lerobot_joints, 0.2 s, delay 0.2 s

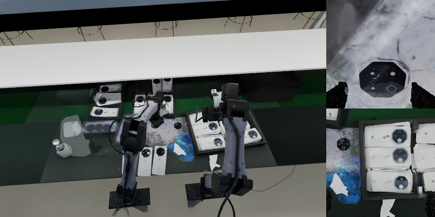R joints -13 78 99 -84 -5 -12, 279 -245 312, 46 0 -89, 0 -100 1, 94. L joints -23 128 104 -63 -5 31, 415 46 45, 8 6 -100, -80 -59 -10, 64. Camera -131 19 999, 56 -3 -82, -9 -100 -2
{"right_j1.pos": -13.1, "right_j2.pos": 77.6, "right_j3.pos": 98.6, "right_j4.pos": -83.7, "right_j5.pos": -5.5, "right_j6.pos": -12.1, "right_grip.pos": 100, "left_j1.pos": -22.6, "left_j2.pos": 128.3, "left_j3.pos": 104.0, "left_j4.pos": -62.8, "left_j5.pos": -5.0, "left_j6.pos": 31.1, "left_grip.pos": 68}

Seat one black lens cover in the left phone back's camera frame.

{"right_j1.pos": -13.1, "right_j2.pos": 77.6, "right_j3.pos": 98.6, "right_j4.pos": -83.7, "right_j5.pos": -5.5, "right_j6.pos": -12.1, "right_grip.pos": 100, "left_j1.pos": -22.8, "left_j2.pos": 128.2, "left_j3.pos": 101.2, "left_j4.pos": -60.2, "left_j5.pos": -5.1, "left_j6.pos": 30.4, "left_grip.pos": 68}
